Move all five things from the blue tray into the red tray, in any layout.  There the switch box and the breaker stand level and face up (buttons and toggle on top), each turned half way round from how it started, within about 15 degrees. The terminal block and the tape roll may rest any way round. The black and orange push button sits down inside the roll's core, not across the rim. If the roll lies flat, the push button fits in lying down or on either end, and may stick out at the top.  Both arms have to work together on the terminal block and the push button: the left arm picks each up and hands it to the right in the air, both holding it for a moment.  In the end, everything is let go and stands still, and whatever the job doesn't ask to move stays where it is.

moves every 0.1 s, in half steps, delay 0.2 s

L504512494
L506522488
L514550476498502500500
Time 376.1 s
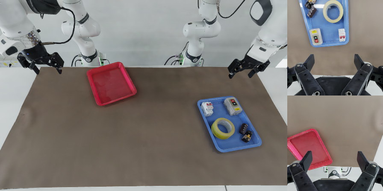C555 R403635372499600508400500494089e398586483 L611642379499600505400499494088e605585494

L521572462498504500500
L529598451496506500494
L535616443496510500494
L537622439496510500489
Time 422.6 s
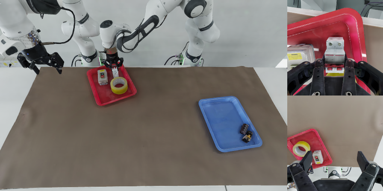C555 R403635372499600508400500494089e398586483 L453712456500600500599500516036e561601482

L500498500500500500517
hold
hold
hold
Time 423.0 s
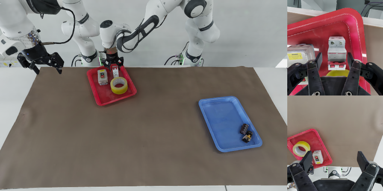C555 R403635372499600508400500494089e398586483 L453712456500600500599500516060e561601483

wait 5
L504484502
L506470502
L508436502
L512408502502498498500
L526388495504494498500
L538380489506488500500
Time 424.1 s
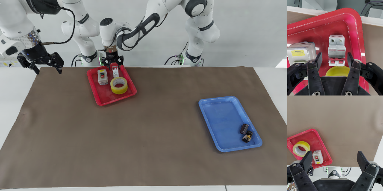C555 R403635372499600508400500494089e398586483 L453706455500600498599500516060e563599484

L571408467508478500500
L599438450508468502500
L633480429508458502500
L662512417506450500500
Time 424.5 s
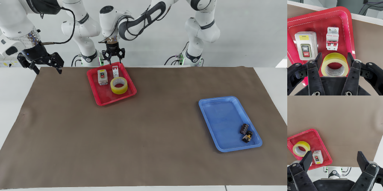C555 R403635372499600508400500494089e398586483 L460689450500600497597501525060e571594489

L676526414506446500500
L676530416504444502500
L672524419504444504500
L668518423502444506500
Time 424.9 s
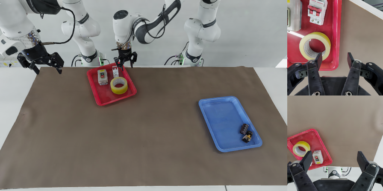C555 R403635372499600508400500494089e398586483 L484690434502600499587499549060e581589493

L664516425502444506500
L660514425502444506500
L656514425502446506500
L652514423502446506500
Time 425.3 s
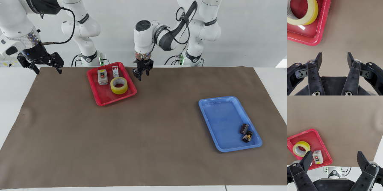C555 R403635372499600508400500494089e398586483 L510693419503600499570499572060e589586497

L650516421502446506495
L648516421500446506495
L646516419500446506494
L646516419500446506500
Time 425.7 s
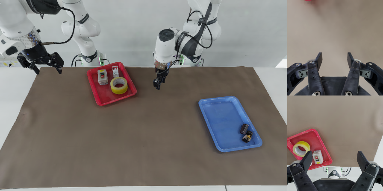C555 R403635372499600508400500494089e398586483 L535694405503600500547499588055e594585498

L646516417500446506500
L644518413500446506500
L642522409502446506500
L638526403502446504500
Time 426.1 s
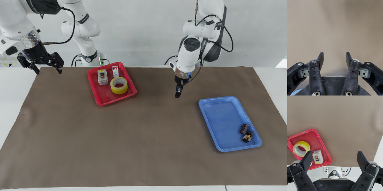C555 R403635372499600508400500494089e398586483 L560695392502600499521501598054e597585495

L636530393502448504500
L634530385502448504500
L636532381502448504500
L638532379502446504500
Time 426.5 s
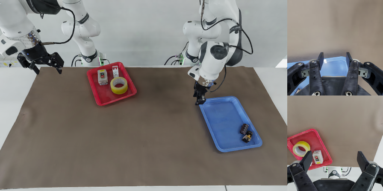C555 R403635372499600508400500494089e398586483 L584696380502600499493501600054e601586490

L641534377502446504500
L640532379504446506500
L638532379504446506500
L640532379504448506500
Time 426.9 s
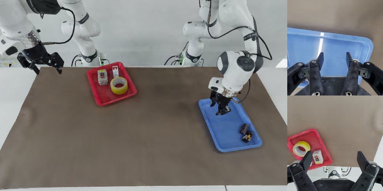C555 R403635372499600508400500494089e398586483 L608698365503600498466503594054e604591478

L638532379504448506495
L636534379504448506495
L622534386504454506495
L610534394504458506500
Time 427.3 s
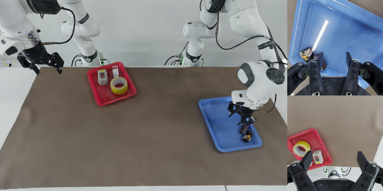C555 R403635372499600508400500494089e398586483 L631700350503600498442503581049e608599464

L572530417502472508500
L539528439502482508500
L511522460502492506500
L497516474502496506500
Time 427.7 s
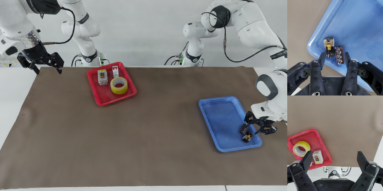C555 R403635372499600508400500494089e398586483 L646702340503600499428502570049e613608454

L492514484502498506500
L492514488502498506500
L492516490502500506500
L492518490502500506500
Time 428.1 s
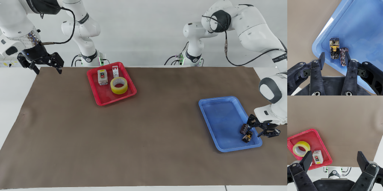C555 R403635372499600508400500494089e398586483 L647702338503600500427502569049e613611451

L494518488
L498514490
L502508492
L504502496
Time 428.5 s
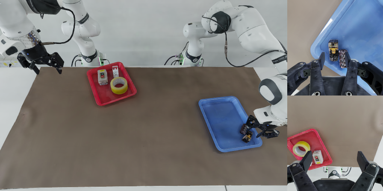C555 R403635372499600508400500494089e398586483 L645704337501600500427500568049e614612450

L504496500
L502494504
L502494504
L500496506
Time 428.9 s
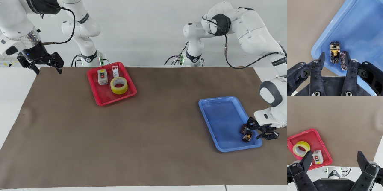C555 R403635372499600508400500494089e398586483 L646704336501600501426500568049e614614449

L498498506
L498498506
L498498506
L498498506
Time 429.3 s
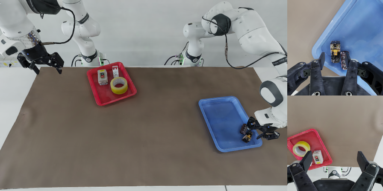C555 R403635372499600508400500494089e398586483 L646704336501600500427500568049e614614449

L498498506
L498498506
L498498506
L498498506
L498498506
L498500506
L498500504
hold
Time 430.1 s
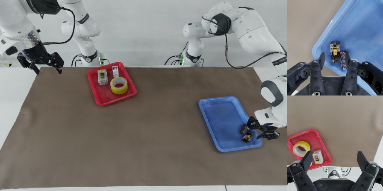C555 R403635372499600508400500494089e398586483 L646704336500600500427500569049e614613449

hold
hold
hold
hold
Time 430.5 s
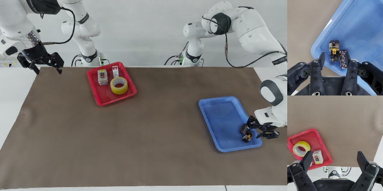C555 R403635372499600508400500494089e399586483 L646704337500600501427500568049e614613449

R518508502498494496500 L498518496
R536516505496486490500 L498536496
R576534512492470480500 L498548496
R610550520489458470500 L500556492
R643566533481444462495 L500544490
R665576545475434457495 L502530486
R675580554469428457492 L504518484
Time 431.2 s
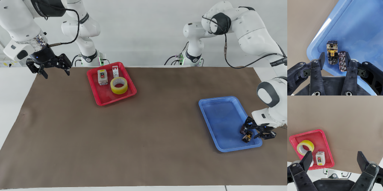C555 R416640371510599505404511476089e399585486 L645710338500600501427499568049e614613449

R675582560465426457500 L504512484
R671580559461428459494 L504512484
R665580555459430459500 L504512484
R661578551455434461493 L504512484
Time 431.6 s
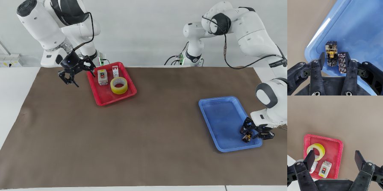C555 R445652375532595498425524439081e400583493 L645710338500600501427499568049e614613449

R659576549451438463500 L502510486
R655574545449446465493 L502514488
R651572545449452467500 L502516488
R635564539453462471494 L502520490
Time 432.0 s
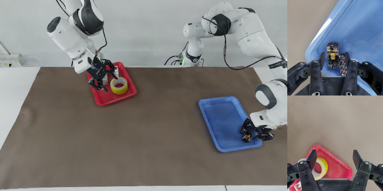C555 R472664380553584492456519412074e402583497 L645712337500600501427500569049e614614448

R619558530456470475500 L502522492
R580544516470482483495 L502522494
R546530505482490490500 L502520494
R520516496490496496500 L502514498
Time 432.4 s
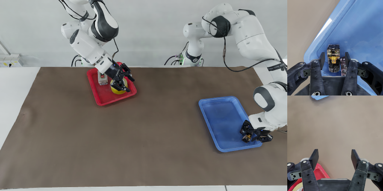C555 R492673386567573486476504403068e404583497 L646716337501600501427500569049e614616447

R506506492494500496500 L502510500
R504502492 L502504500
R504502492
R502502494
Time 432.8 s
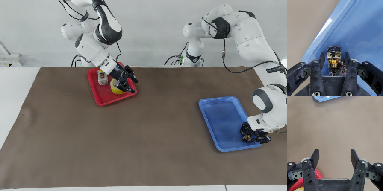C555 R494674386568572486478501402066e405583496 L646719336501600501427500569049e614617446

R502502494
R502504496
R502504498
R502506500 L500498500500500502460
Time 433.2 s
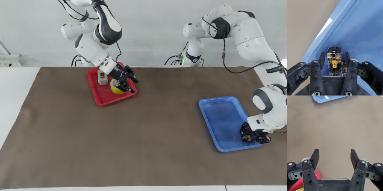C555 R494674386569571484477500403066e405583496 L646719336501600501427500569049e614617446

R502504500 L498498500500500502460
L498498500500500500460
L500496500500500500469
L500496500500500500471
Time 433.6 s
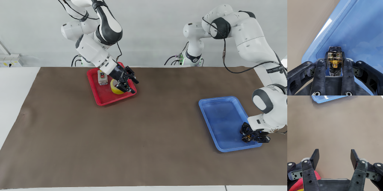C555 R494675386569571484477500403066e405584495 L646719336500600500427500569029e615617446

L500496500500500500471
L500498502500500500471
L500498502
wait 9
L498482504
L498468506
L494436508500498500490
L490410514502496502490
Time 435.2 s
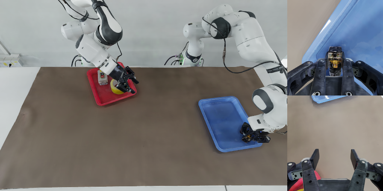C555 R494675385569571484477500403066e405584495 L646718336500600500427500569029e615616447

L468394521504486504490
L449388525504476506490
L407410536508458512490
L371436543510442518490
